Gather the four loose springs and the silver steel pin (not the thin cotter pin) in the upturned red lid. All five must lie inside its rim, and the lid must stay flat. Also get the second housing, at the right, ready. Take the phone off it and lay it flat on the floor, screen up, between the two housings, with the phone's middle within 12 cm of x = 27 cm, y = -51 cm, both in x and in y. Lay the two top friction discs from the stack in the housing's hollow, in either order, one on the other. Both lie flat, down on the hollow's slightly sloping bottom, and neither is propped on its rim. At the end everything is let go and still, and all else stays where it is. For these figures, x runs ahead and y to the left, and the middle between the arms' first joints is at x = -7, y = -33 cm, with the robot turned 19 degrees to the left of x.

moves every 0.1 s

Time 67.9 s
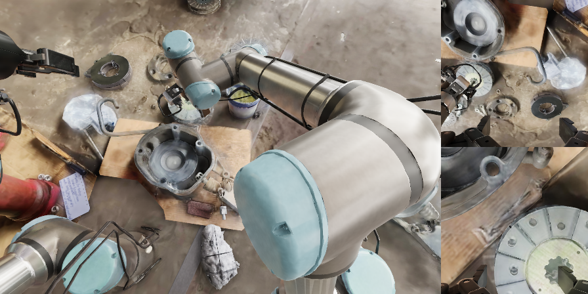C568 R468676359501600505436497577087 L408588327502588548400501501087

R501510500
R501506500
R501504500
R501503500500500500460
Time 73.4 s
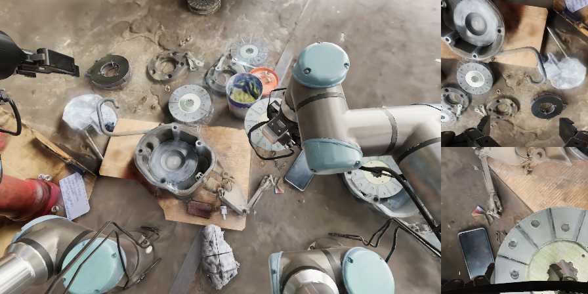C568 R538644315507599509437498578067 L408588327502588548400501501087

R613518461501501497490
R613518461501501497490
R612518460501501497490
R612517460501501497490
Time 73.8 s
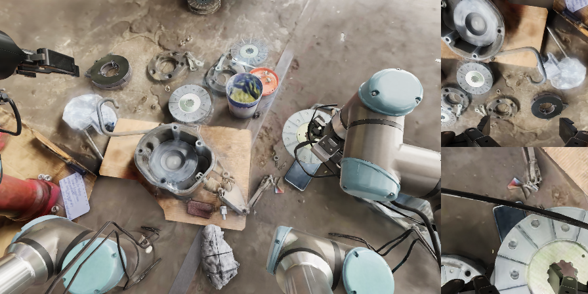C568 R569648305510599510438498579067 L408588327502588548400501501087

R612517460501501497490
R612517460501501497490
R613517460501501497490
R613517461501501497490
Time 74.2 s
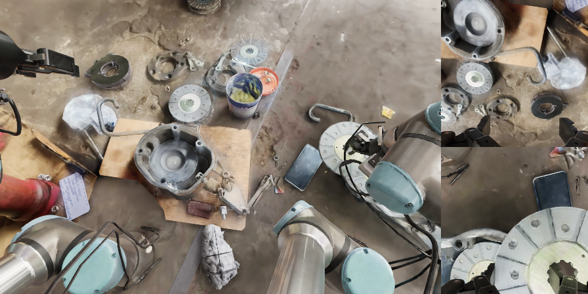C568 R597652296513599511439499579067 L408588327502588548400501501087

R608519463501501497490
R603520465501501497490
R580523473
R559526480
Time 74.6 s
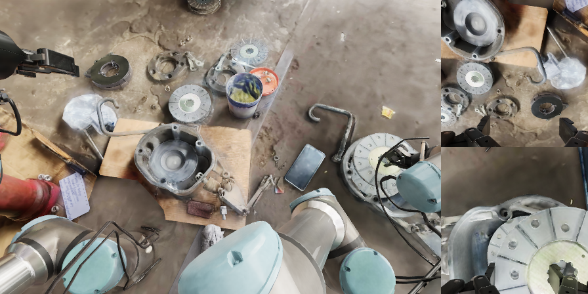C568 R621656288515598512439500580067 L408588327502588548400501501087

R536521487
R520515493
R510510496
R504506498
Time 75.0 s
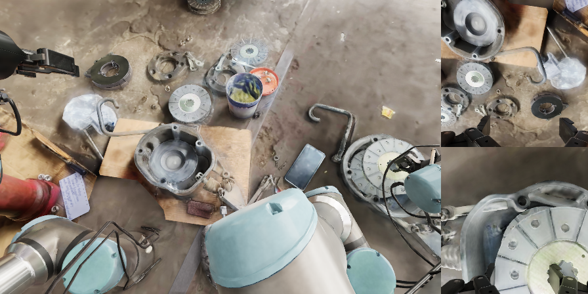C568 R628660286516598512440500580067 L408588327502588548400501501087

R502504499
R501503499
R500502500
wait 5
R498507499
R497513498
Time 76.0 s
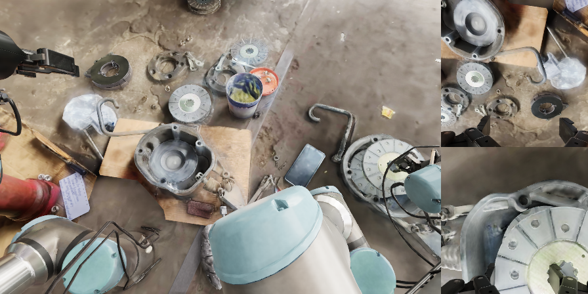C568 R628660286516598512440500580067 L408588327502588548400501501087

R497524498
R499533499
R502539501
R504542503
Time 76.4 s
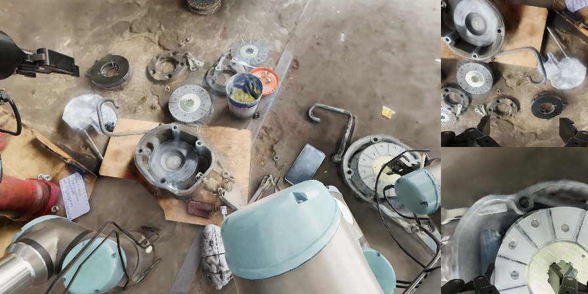C568 R628668286516598512440500580067 L408588327502588548400501501087

R504537503
R504532503
R502522502
R502515501
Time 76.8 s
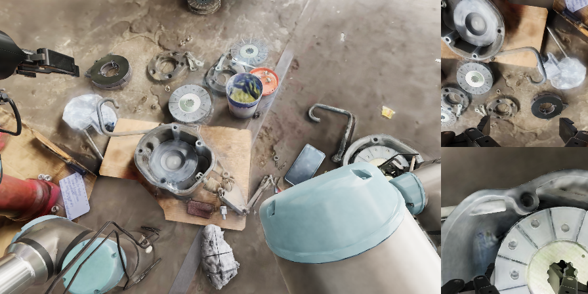C568 R629676287516598512440500580067 L408588327502588548400501501087

R501509501
R501505500
R500503500500500500520
R500502500500500500520
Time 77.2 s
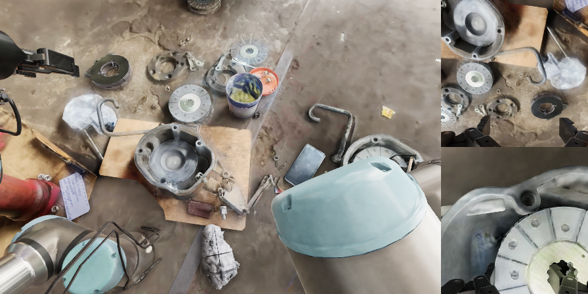C568 R629677287516598512440500580067 L408588327502588548400501501087

R500501500500500500520
R500500500500500500520
R500500500500500500520
R500500499500500500505
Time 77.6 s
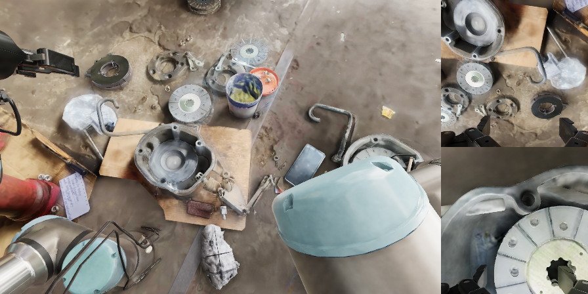C568 R629677287516598512440500580087 L408588327502588548400501501087

hold
hold
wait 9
R499494500 L501507504499500500462
R498488499 L502514508497500500462
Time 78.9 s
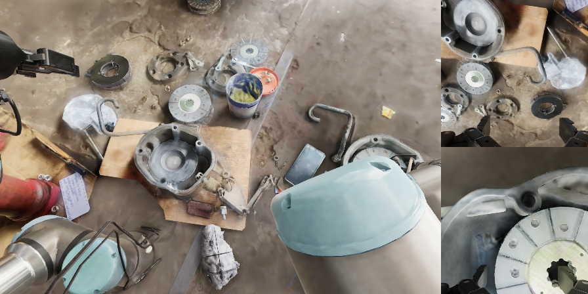C568 R629677287515598512440500580087 L408589327502588548400501501087

R496473497 L506534519494500500462
R495460496 L509552529490500500490
R494442495 L512571540487500501475
R493429494 L514585547484500501489
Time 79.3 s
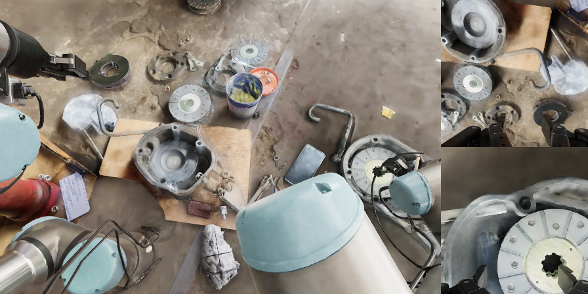C568 R628669286515598512440500580087 L410599334502591542400501501049

R495422496 L515594552482500501500
R496420497 L516600555481500501500
R497432498 L516602556481500501500
R498445499 L516604556481499501500
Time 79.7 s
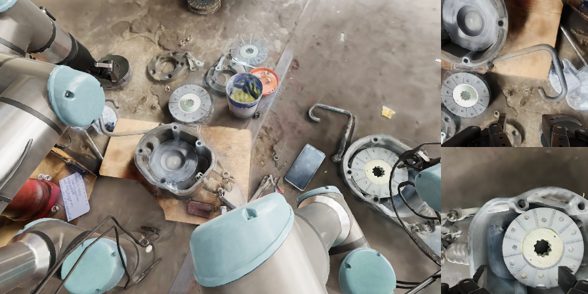C568 R627651285515598512440500580087 L414622347501596527400500501050

R499463499 L517604557481499500500
R500478500 L517603557481499500500
R500488500 L516599555482500500500
R501493500 L515594552483500500500
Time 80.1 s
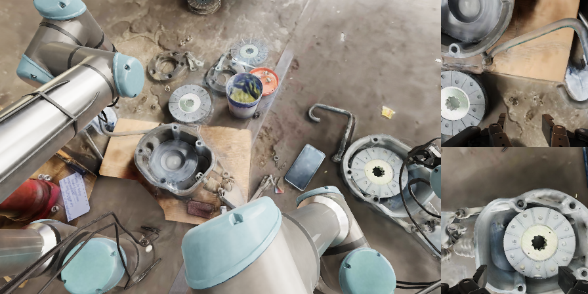C568 R626644285515598512440500580087 L417644359500599513400500500050

R501496500 L512577542486500501500
R501497500 L510561533489500501500
R501498500 L506540522493500500500
L504524513496500500500
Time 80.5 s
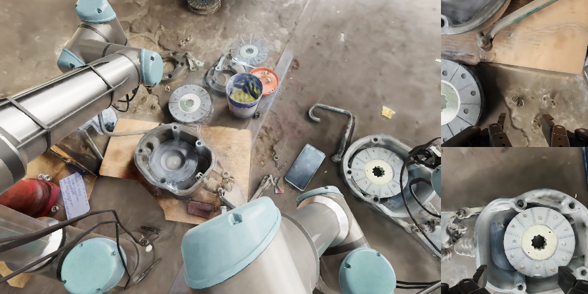C568 R626644285515598512440500580087 L420663369500600501400500500050

L502513507
L501506504
L500503502
hold
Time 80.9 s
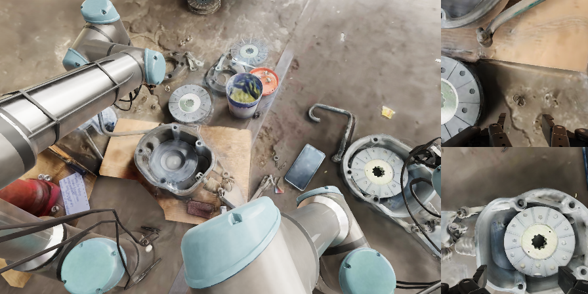C568 R626643285516598512440500580087 L421665370500600500400500500050

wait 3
L501502500501491501500
L502505499502482501500
L503509497504467502500
L504513495505455503500
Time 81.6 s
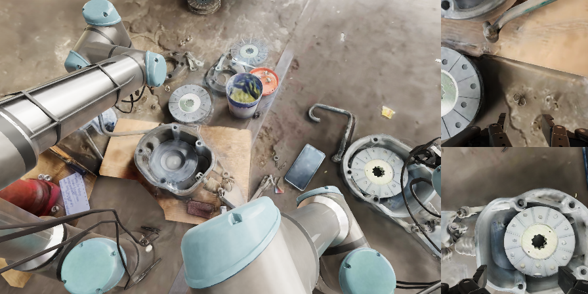C568 R626643285516598512440500580087 L421666370499600502401499487050

L505515494507446504500
L505517493508441504500
L505523493508439504500
L504528494508439504500
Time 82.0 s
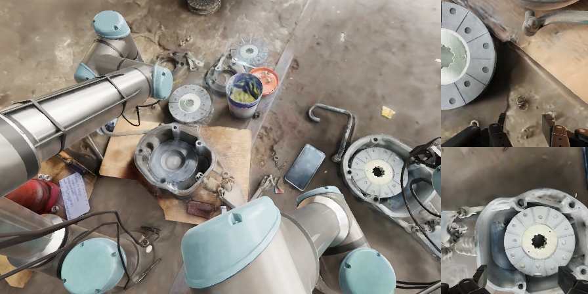C568 R627643285516598512440500580087 L422670369494600506418498443050

L502535496506451503500
L500543497505463503500
L498542499503477502500
L497539500502487501500
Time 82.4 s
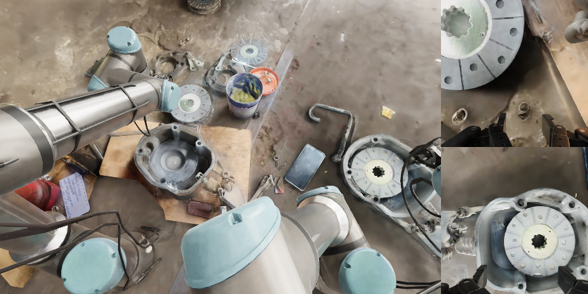C568 R627643285516598512440500580087 L422679369489599507442500418050

L498529500501493501500
L498521500500497501500
L499513499
L499508499
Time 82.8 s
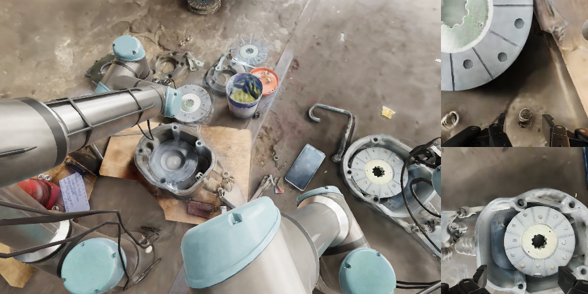C568 R627643285516598512440500580087 L422685369488599508446500416050

L500505499500499500460
L500503499500499500460
L500502499500500500460
hold
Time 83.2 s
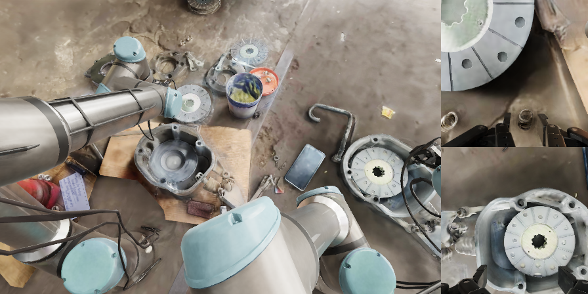C568 R627643285516598512440500580087 L422686369488599508446500416030

L500501499500500500463
L500501499500500500477
L500501499500500500485
L500501499500500500485
L500501499500500500485
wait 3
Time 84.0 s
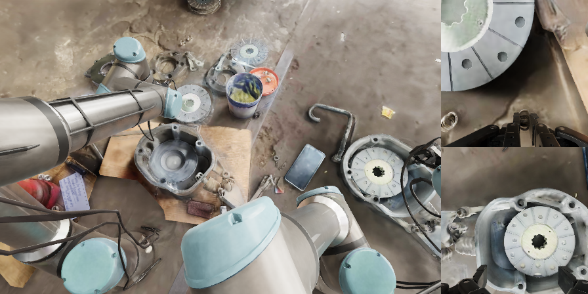C568 R626643285516598512440500580087 L422686369488599508446500416015

hold
L501494498
L501487498
L502471497
L503456498
L504453499
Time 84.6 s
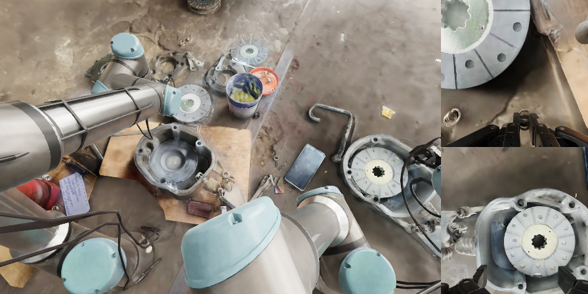C568 R626643285516598512440500580087 L422681368488599507446500416015

L503455499
L503467500
L502478500
L502487500
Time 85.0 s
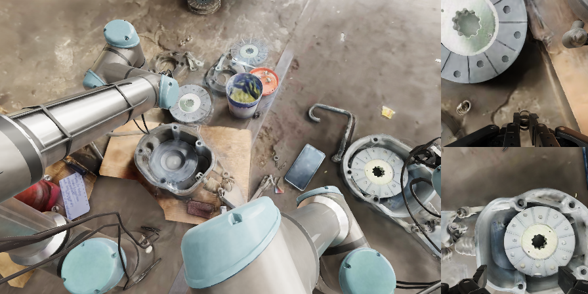C568 R626643285516598512440500580087 L422673368488599507446500416015

L501493500
L501496500
L501497501
L501498501
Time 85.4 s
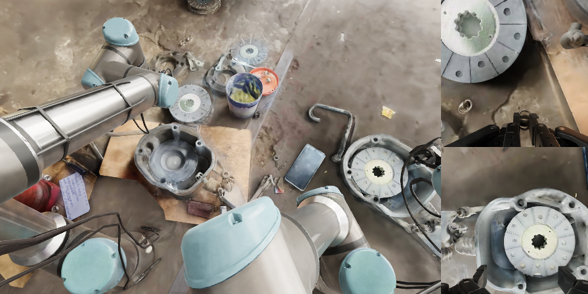C568 R626643285516598512440500580087 L422672368488599507446500416015

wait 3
L507498504500501500490
L513496507499502500490
L531491516499506500490
L548487523498509500490
L568484531498515500490
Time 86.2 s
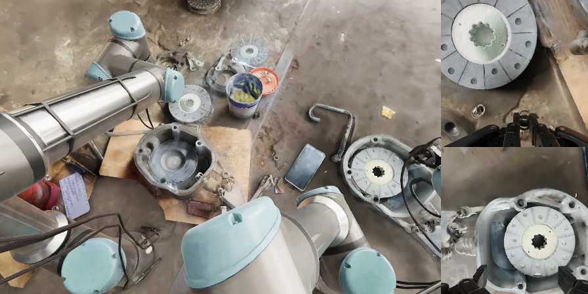C568 R626643285516598512440500580087 L429669372489599508443500418015

L583482536498520499490
L594482537497525499490
L601484537497529499490
L606488535496533499490
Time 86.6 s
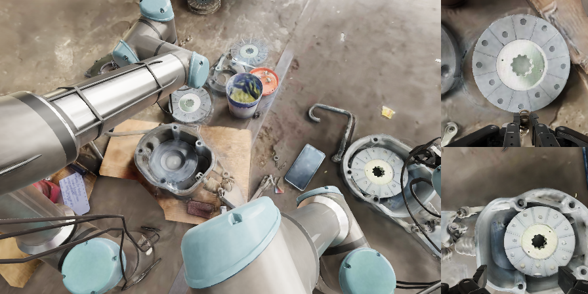C568 R626643285516598512440500580087 L450664381491599508428499430015

L608491532496537499490
L611496528495541499490
L612499525495544499490
L613503521495548499490
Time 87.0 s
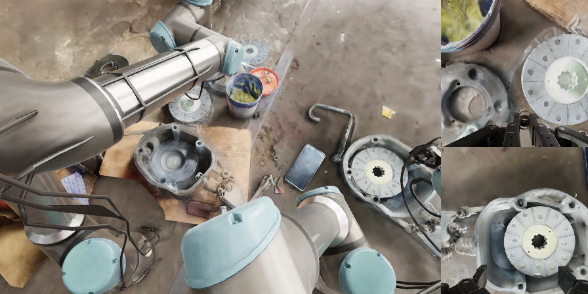C568 R626643285516598512440500580087 L477662388494600507409498458015

L614507518494550498490
L614509516494552498490
L614511514494553498490
L603519512495549499490
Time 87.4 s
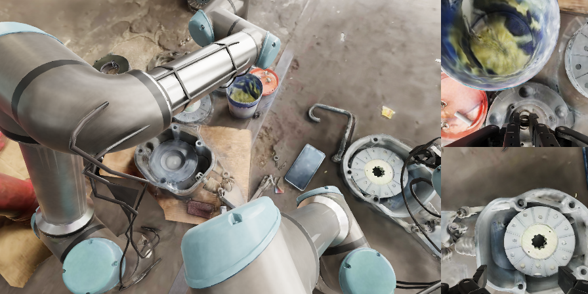C568 R626643285516598512440500580087 L504663393498600503400498499015

L592527510495544499490
L569539507496533499490
L549549505497523499490
L530548503498514500490
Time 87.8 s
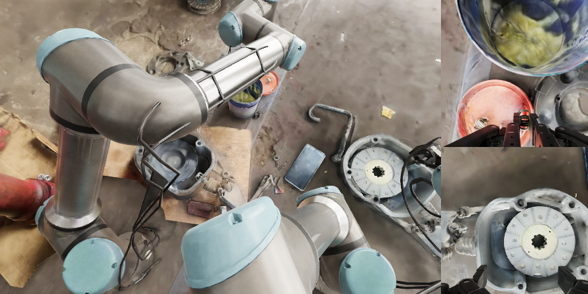C568 R626643285516598512440500580087 L523671395500600500404500529015

L517544502499508500490
L508533501500504500490
L504524500
L501517499
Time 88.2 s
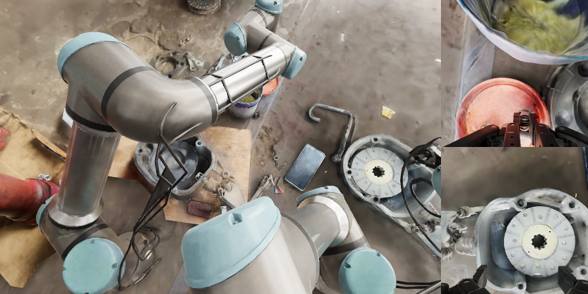C568 R626643285516598512440500580087 L526678396500600500406500534015

L500512499
L499508499499501500514
L499506499499501500511
L499505499499500500511
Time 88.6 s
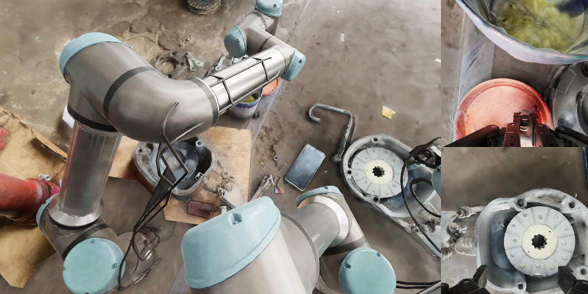C568 R626643285516598512440500580087 L526680396500600500406500534018

L499505500499500501511
L498504500500500501506
L498504500
L498503500
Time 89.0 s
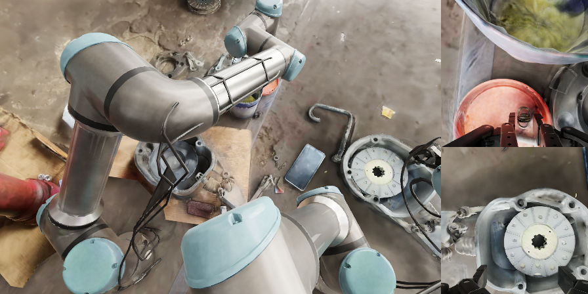C568 R626643285516598512440500580087 L526680396500600500406500534026

L499503500
L499503500
L499503500
L499503500
L499503500
L499503500
L499503500
L499502499
L500501500
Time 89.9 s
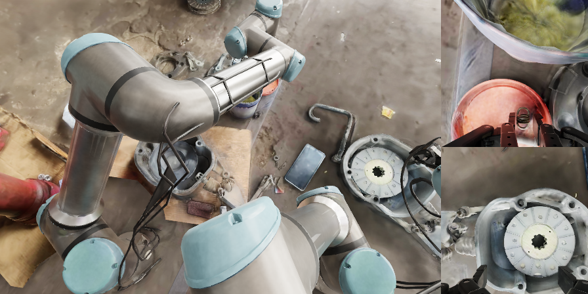C568 R626643285516598512440500580087 L526681396500600500406499534026

L500500500
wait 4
L500491500
L500483500
L492467500500495500524
L484451500500491499524
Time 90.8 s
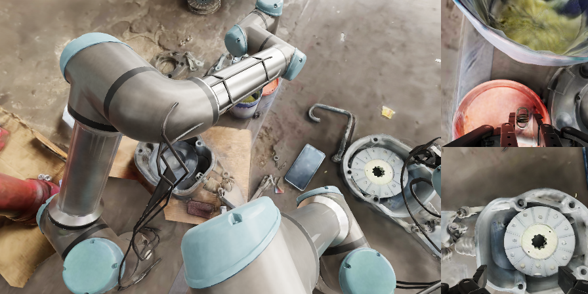C568 R626643285516598512440500580087 L525680395499600500406499534026

L459448500500478499524
L435450500500467499524
L413462499500460499511
L397473498500457500500
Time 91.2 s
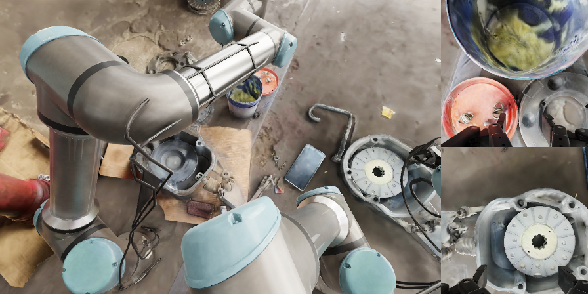C568 R626643285516598512440500580087 L512667395500600500401500511050

L387483498500458500500
L382490497500459500500
L380494496500462500500
L379497495501465500500
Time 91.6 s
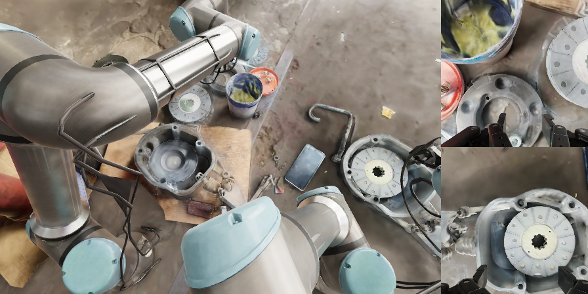C568 R626643285516598512440500580087 L488664395499600499402499481050

L378498494501470500500
L378498493501475500500
L383498492500481500500
L389498490500486500500
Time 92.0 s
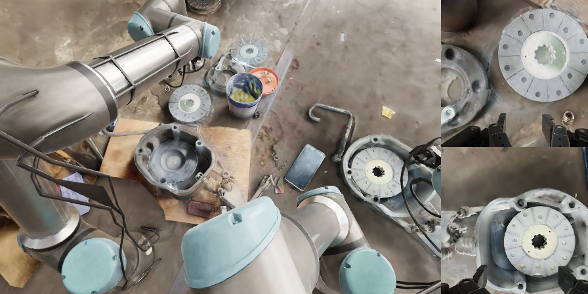C568 R626643285516598512440500580087 L455664394499600500410499456050

L409498491500491500500
L429498492500494500500
L453498494501497499500
L472498496
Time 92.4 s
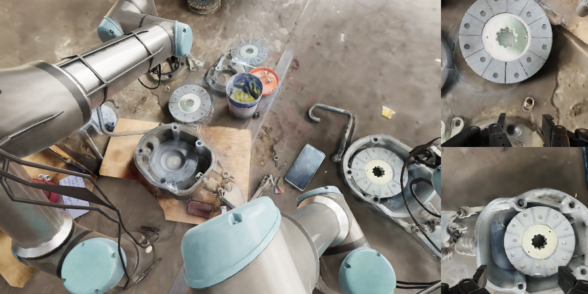C568 R626643285516598512440500580087 L437664392499600499413499451050

L485498498
L493498499
L496498499
L498498499
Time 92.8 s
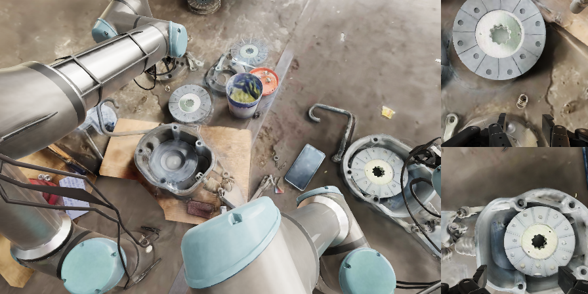C568 R626643285516598512440500580087 L434664391500600500413500450050

L499498500
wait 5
L500505499498500499500
L500512499496501499500
L500530498492503496500
L501547497488505495500
